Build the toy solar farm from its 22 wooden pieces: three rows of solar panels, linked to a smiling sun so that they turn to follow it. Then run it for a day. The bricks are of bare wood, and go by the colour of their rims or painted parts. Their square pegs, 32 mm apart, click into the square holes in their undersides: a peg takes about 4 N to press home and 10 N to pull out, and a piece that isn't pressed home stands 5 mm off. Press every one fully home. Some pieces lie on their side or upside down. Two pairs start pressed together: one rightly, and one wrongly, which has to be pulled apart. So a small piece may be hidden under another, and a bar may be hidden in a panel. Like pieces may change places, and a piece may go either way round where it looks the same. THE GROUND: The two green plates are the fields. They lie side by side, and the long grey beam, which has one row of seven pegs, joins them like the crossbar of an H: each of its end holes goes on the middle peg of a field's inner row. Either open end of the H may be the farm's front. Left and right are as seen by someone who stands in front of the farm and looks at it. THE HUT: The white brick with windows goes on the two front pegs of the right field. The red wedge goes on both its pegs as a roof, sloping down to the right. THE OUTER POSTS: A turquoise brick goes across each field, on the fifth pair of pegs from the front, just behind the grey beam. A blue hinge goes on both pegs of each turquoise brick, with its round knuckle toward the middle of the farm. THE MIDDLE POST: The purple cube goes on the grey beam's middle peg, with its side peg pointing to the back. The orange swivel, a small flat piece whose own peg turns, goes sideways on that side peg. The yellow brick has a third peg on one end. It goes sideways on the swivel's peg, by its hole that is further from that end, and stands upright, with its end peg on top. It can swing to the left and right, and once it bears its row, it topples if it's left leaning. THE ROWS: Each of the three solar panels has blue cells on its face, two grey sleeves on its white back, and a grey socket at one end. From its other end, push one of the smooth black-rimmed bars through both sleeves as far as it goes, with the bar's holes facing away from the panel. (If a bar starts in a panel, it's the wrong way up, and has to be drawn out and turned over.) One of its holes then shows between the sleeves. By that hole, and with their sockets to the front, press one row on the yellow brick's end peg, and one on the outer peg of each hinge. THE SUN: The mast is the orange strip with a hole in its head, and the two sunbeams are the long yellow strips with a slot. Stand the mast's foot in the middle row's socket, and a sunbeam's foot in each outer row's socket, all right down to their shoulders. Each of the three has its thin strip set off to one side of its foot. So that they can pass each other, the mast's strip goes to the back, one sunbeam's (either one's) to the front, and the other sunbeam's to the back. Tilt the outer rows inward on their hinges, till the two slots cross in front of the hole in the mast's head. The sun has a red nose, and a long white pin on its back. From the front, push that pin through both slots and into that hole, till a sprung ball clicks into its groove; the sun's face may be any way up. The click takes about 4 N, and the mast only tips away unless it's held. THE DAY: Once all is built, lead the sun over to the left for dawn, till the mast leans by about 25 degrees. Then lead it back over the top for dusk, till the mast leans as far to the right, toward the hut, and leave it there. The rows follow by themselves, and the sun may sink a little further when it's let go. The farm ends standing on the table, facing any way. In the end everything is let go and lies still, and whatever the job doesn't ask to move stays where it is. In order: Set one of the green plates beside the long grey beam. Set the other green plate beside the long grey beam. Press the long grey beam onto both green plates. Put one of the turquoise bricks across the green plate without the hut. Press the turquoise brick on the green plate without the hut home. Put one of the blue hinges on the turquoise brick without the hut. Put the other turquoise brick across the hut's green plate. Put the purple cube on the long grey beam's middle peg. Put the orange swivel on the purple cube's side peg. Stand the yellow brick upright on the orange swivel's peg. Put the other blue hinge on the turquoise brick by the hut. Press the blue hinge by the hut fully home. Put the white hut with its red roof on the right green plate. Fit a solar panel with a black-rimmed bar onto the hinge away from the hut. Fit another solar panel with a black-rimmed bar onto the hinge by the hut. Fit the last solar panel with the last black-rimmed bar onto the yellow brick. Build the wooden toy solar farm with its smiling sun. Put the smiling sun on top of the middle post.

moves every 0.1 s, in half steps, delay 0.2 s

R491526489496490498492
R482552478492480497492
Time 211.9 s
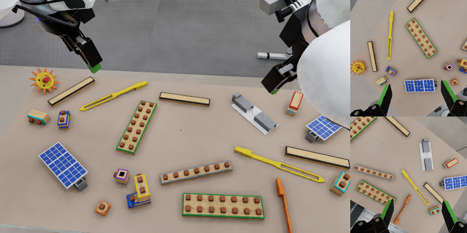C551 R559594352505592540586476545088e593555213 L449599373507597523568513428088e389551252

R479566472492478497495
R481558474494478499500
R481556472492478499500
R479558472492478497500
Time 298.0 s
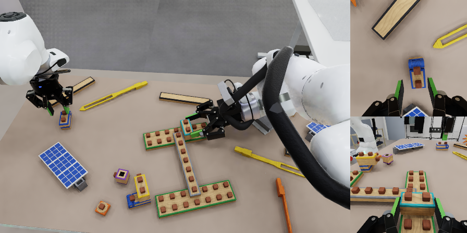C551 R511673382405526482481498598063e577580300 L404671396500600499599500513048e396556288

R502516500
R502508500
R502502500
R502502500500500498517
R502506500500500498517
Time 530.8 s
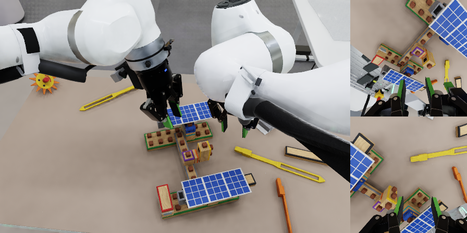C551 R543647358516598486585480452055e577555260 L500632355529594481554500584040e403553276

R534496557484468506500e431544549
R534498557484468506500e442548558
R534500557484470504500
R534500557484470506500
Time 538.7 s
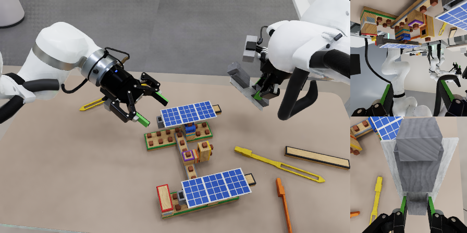C551 R563642391474594522521484596039e591554261 L491633360578537449555500584083e404558291

R464496478519482530490
R464496478519484530490
R464496480519486530490e553502487
R460498478517488530490e559506492
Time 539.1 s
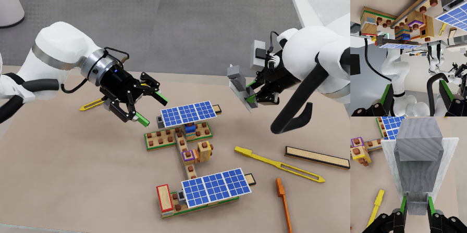C551 R556640387452583529513474596039e600552255 L491633360578538450554500584083e404558291

R461502476515488533490
R462500478516488535490
R459500476516490535490
R457502474514492535490
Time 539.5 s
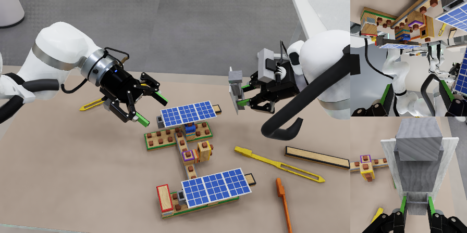C551 R548639383432565533511464593039e610554254 L491633360578538450554500584083e404558291

R455502474512496535490
R453504473510498537490
R451506471508500537490e592548533
R449506469502504536490e592558539
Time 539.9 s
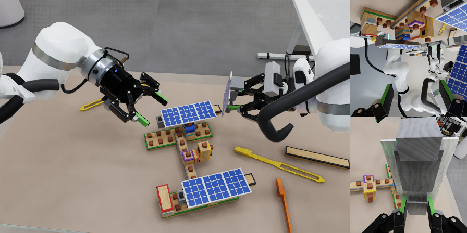C551 R538638378416542534516459590039e622558256 L491633360578538450554500584083e404558291

R446506467497506534490
R442506466495510531490
R440508466491512529490
R434514463482516522490e302408454
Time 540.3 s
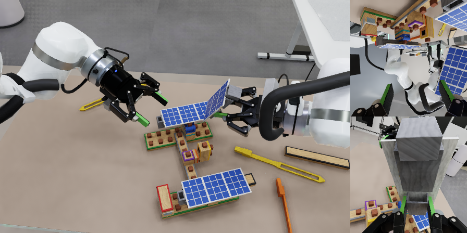C551 R528637372409518537529464589039e633565262 L491633360578538450554500584083e404558291

R425524457476518517490e395464477
R442504464474520505490
R461498472474518499490
R471508475483510496490
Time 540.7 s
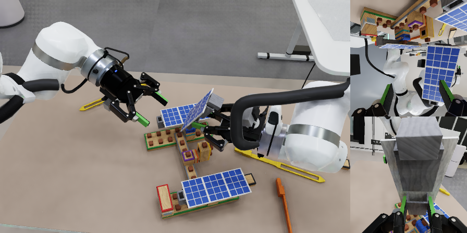C551 R514639365411511545542481588039e607554257 L491633360578538450554500584083e404558291

R468518477485506493490e469492487
R474518483481510490490e462490486
R466518477481508488490
R476510486487504493490
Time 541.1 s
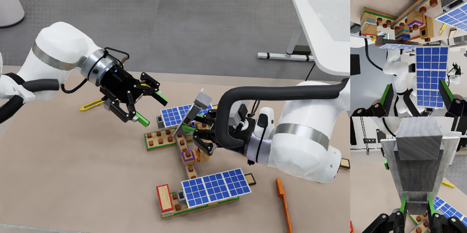C551 R508640361416520550549491586039e609553254 L491633360578538450554500584083e404558291

R493512495491504495490
R495518490491504493490
R484516486491502493490e473496491
R485514489491502495490e469496491
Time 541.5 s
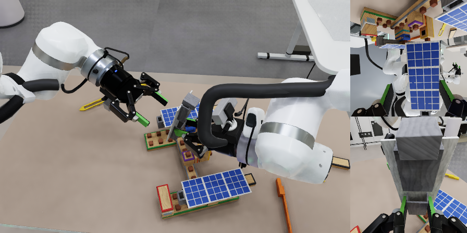C551 R504642359419528551552496585039e604552253 L491633360578538450554500584083e404558291

R491516491491502495490
R493514491493502493490
R491512491493502493490
R493512491494502497490
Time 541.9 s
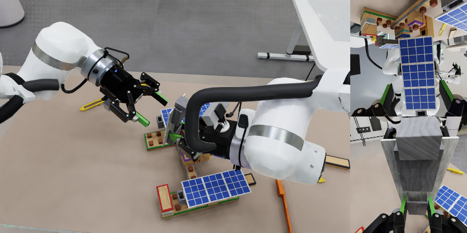C551 R501644357421534551553498585039e599552252 L491633360578538450554500584083e404558291

R497510494
R502506496
R502506496
R502506496
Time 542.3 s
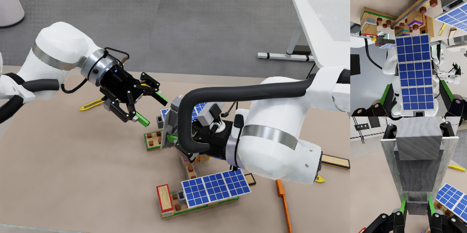C551 R500645356422537550554499584039e598552252 L491633360578538450554500584083e404558291

R502506496
R502504496
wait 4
L515506488
L528512481
L534516480
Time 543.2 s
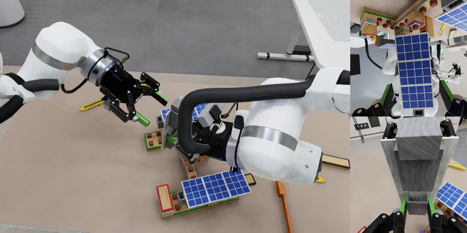C551 R500645356422537550554499584039e598552252 L491633360578538449555500584083e404558291

L521508490
L511504493
L511504493
L515506490
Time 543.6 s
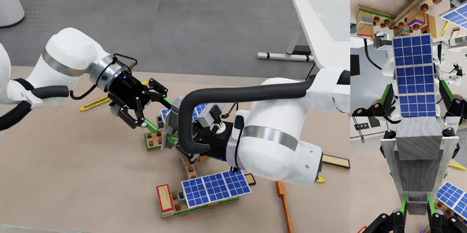C551 R500645356422537550554499584039e598552252 L496636357577538449555500584083e405558291

L513506491
L511504493
L511504493
L510502495
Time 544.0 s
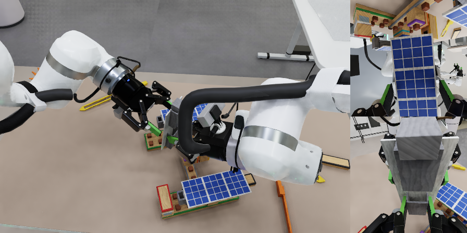C551 R500645356422537550554499584039e598552252 L499637355577538449555500584083e406558291

L506502495
L504502498
L504502498502498498494
L502500498502498498494
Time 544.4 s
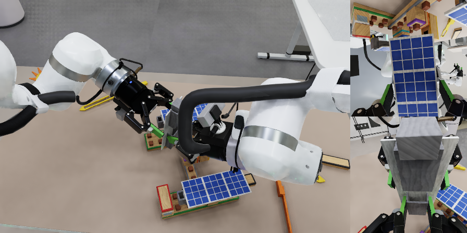C551 R500645356422537550554499584039e598552252 L500637354577538449555500584083e406558290

L500500498500498500460
L502498498500498500460
L502500500500498500460
L502500500500500500460
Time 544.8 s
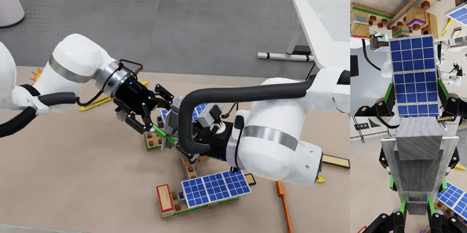C551 R500645356422537550554499584039e598552252 L501638354578538450554500584074e406558290

L502498500500500500460
L502498500500500500460
hold
hold
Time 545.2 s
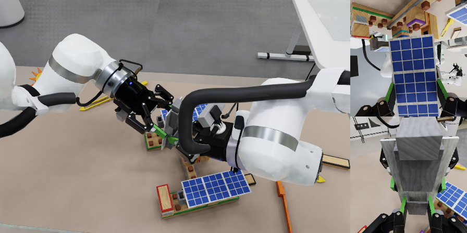C551 R500645356422537550554499584039e598552252 L501638354578538450554500584072e406558290

R498500502500500500514
R500500502500500500511
R498500502500500500511
R500502500500500498505
R506502495 L494502503
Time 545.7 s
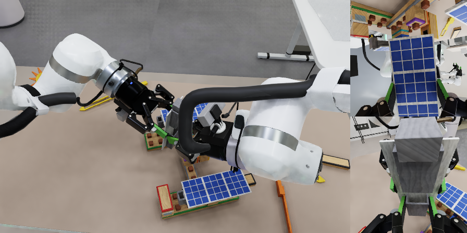C551 R500645356422537550554499584047e599552252 L501637354578537450554500584072e406558290

R509496493 L496502500
R520488484
R530484479
R526486483
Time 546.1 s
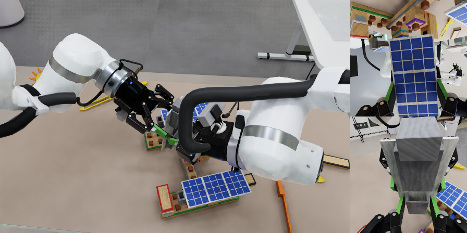C551 R501645355422538550554499584050e600552252 L501637354578538450554500584072e406558290

R521490486e520500478
R515496486e512500479
R515494486
R515490490
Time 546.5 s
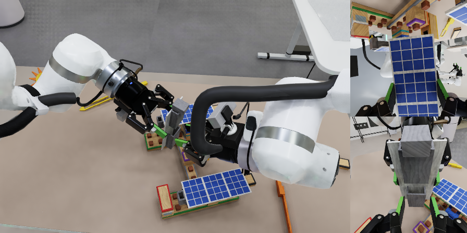C551 R506643352423538551554499584050e607552249 L501638354578538450554500584072e406558290

R515492490
R513494491
R513496491
R513496491
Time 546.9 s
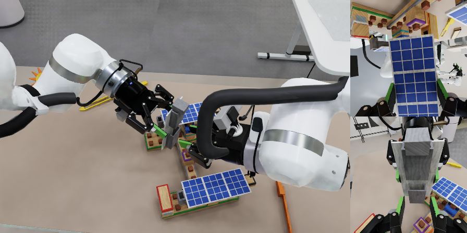C551 R508641350422538550554499584050e610553246 L501638354578538450554500584072e406558290

R507496493
R504498498
hold
hold
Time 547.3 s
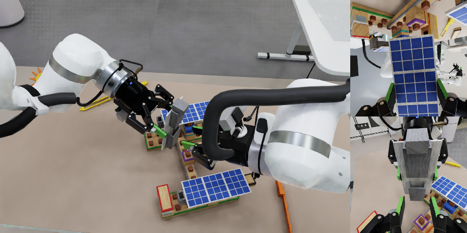C551 R510640349422538550554499584050e613553245 L501638354578538450554500584072e406558290

R518494476498492504500
R534486454497484506500
R546478439495480509500
R546480443495480507500
R540486444492478503500
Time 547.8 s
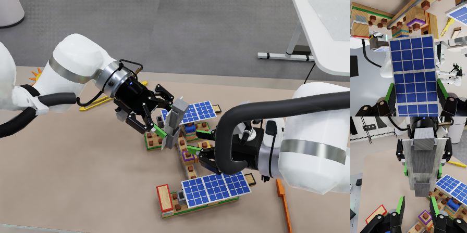C551 R514639344418536544548502588050e623557243 L501638354578538450554500584072e406558290

R541488446492478501500
R551486453492478499500
R562490457489476495500e497514376
R573494470487476491500e462492383
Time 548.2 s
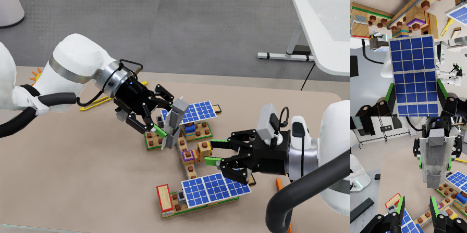C551 R522635334412535531535507593050e644568236 L501638354578538450554500584072e406558290

R575494482487478489500
R564496497487478487500
R562500502486478485500
R567500507488478483500
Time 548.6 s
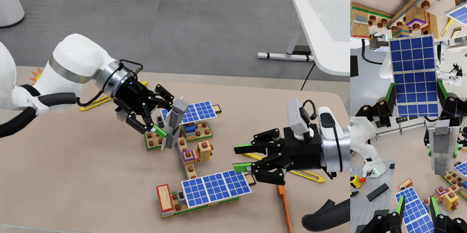C551 R536633328410542513520514597050e640569218 L501638354578538450554500584072e406558290

R569498507488478483500
R567500511486480477500
R568500515487482473500e480478544
R566502515489482471500e481480546
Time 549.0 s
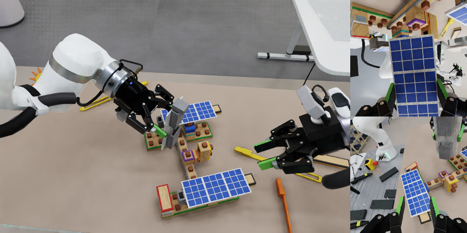C551 R550634330416554495508521598050e633564221 L501638354578538450554500584072e406558290

R566502515487482471500
R566508519487484469500
R563510524491486467500
R557516524492488465500
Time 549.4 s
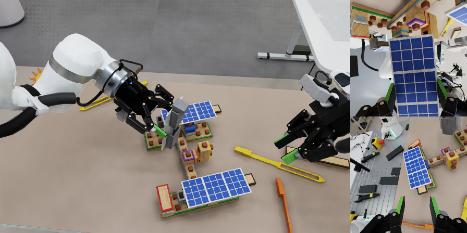C551 R564634333431569480501528596050e628559230 L501638354578538450554500584072e406558290

R555518525492490465500
R547524531494492464500e459488550
R544526534496494464500e459490548
R534532533498494462500
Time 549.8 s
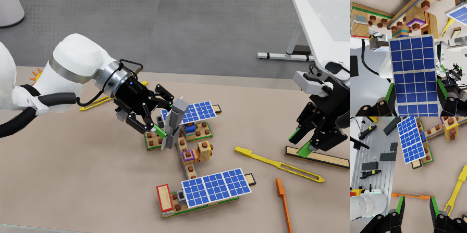C551 R576638339453584471501533594050e617554241 L501638354578538450554500584072e406558290

R528534533498494462500
R516538537500498462500
R514540537504500463500
R509540533506500463500
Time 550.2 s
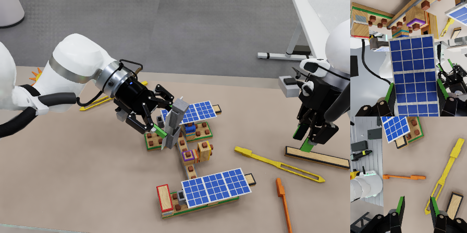C551 R583645346480593469508534594050e607553251 L501638354578538450554500584072e406558290

R505540534506500463500
R501540534506502463500
R501538534508504463500
R503536532510504465500
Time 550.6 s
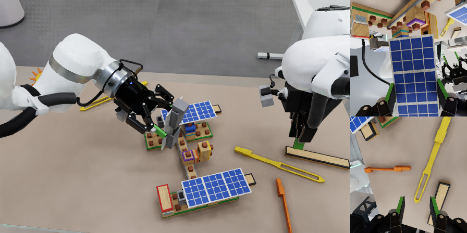C551 R584654353506596473517526595050e596553258 L501638354578538450554500584072e406558290

R503536532512504465500
R505534530513504467500
R504530524511504473500
R504522518508502481500
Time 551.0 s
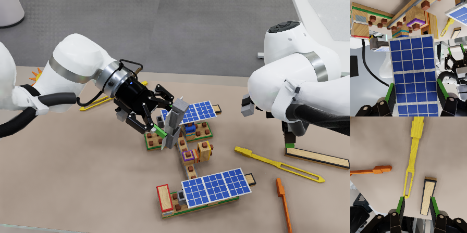C551 R585662360531593480525513596050e585555264 L501638354578538450554500584072e406558290

R507518511507502487500
R507516507505502491500
R504516504501500494500e476506502
R505514506502500496500e474506503
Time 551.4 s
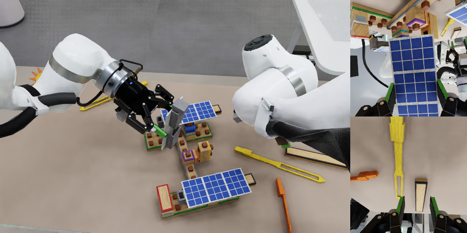C551 R586667364543589484528503596050e578557267 L501638354578538450554500584072e406558290

R503514506502500496500
R504514504502500496500
R506512503502502496500
R504508504
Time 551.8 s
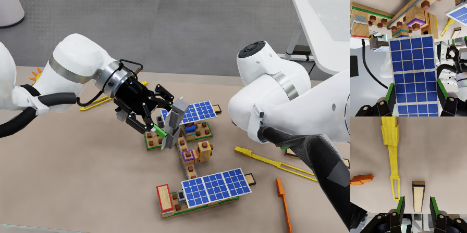C551 R586670365546588485528501596050e574558268 L501638354578538450554500584072e406558290

hold
hold
hold
hold
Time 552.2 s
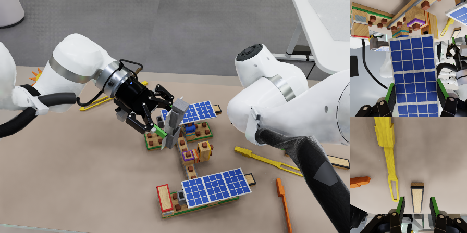C551 R587671365547587486529500596050e572559269 L501638354578538450554500584072e406558290

hold
R512524495
R523548492
R525552493
R518536498
R508518499
R508516497
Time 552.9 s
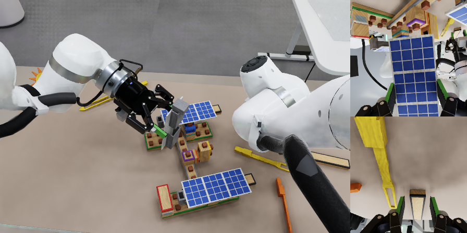C551 R591679364547587485529500596050e571560270 L501638354578538450554500584072e406558290

R506512499
R502506500
R500502502502500498490
R500502500500500498490
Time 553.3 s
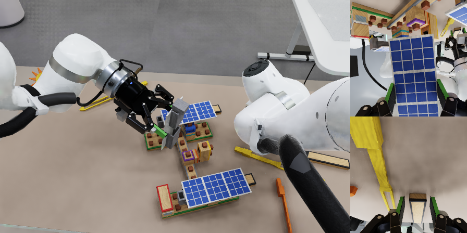C551 R593681363547587486529500596050e571560271 L501638354578538450554500584072e406558290

R500502500500498498460
R500502500500500500460
R500502500500500500463
R500502500500500500469
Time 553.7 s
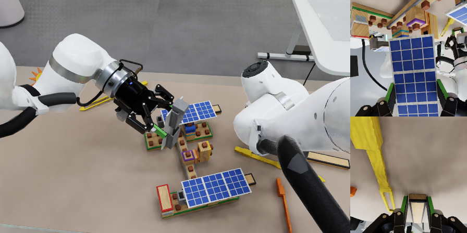C551 R593682363548587486529500596034e570561271 L501638354578538450554500584072e406558290

R500494500500500500469
R500484500500500500469
R500448500
R502416498
R502438496
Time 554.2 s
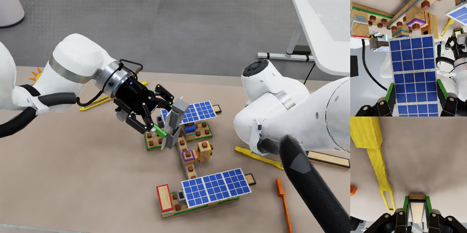C551 R593680363548587486529500596031e572560270 L501638354578538450554500584072e406558290

R502484496
R500512498
R498504502
R498496502
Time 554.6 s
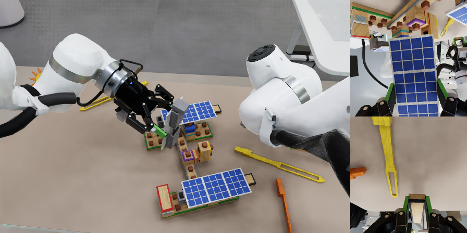C551 R593671363548587486529500596031e577557267 L501638354578538450554500584072e406558290

R502498500
R500500498
hold
R488492501502516496490 L494502497512510495490
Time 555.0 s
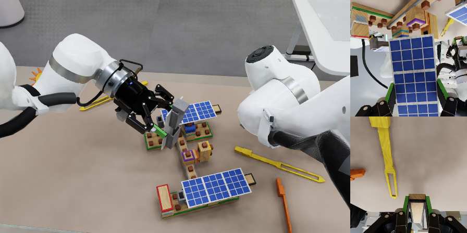C551 R593671363548587486529500596031e576558267 L501638354578538450554500584072e406558290

R476482504503530492490 L485504491525518491490
R469478511503536488490 L481506490529522491490
R469482511503536488490 L481506490529522489490
R475482509501536490490 L481506490529522489490
R475478509501536492490 L481506490529522491490
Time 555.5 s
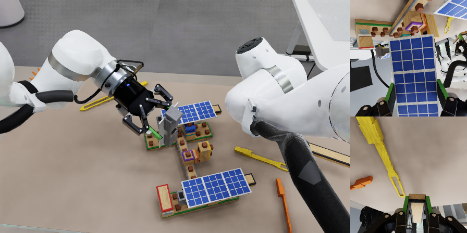C551 R588667364549584478549495587031e569561270 L498639353574542447564482574072e406558290

R473478509503536490490 L481504488529522491490
R471482509503534490490e452538527 L483504490529522491490
R471482509501534490490e455542531 L483508490529522489490
R473480511503536490490 L483508490529522489490
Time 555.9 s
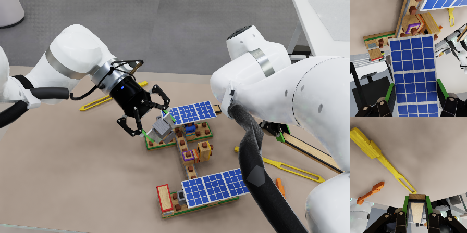C551 R583663365547581466570489571031e561567276 L494640351568548445573462556072e405557288

R473480511503536490490 L483508488529520491490
R473480511503536490490 L483508488529520491490
R471482509501536490490 L483508488529522489490
R471482509501536490490 L483508490529522489490
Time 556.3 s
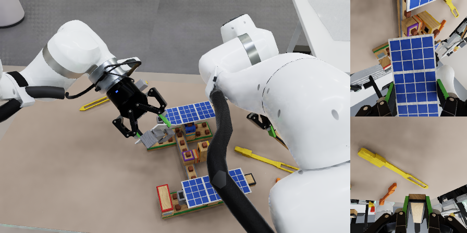C551 R577659366543579456585482549031e555574282 L490641349563555445577446534072e403556286

R471480511503536490490 L483508490529522491490
R471480511503534490490 L483506488529522491490
R471482509503534490490 L483506488529520489490
R471482509503536490490 L483508490529520489490
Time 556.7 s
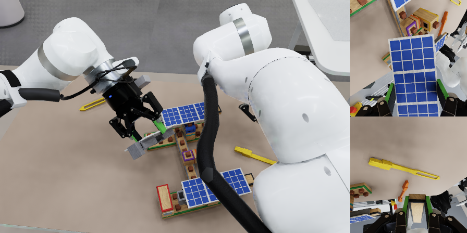C551 R571655367535577447593474525031e553581289 L487642347558562447576435507072e401554282

R473482511503536492490 L483508488529522491490
R471482511501536492490 L483508488529522491490
R471482511503536490490e508538535 L483508490529520489490
R471482511503536490490e509536533 L481508488531520489490
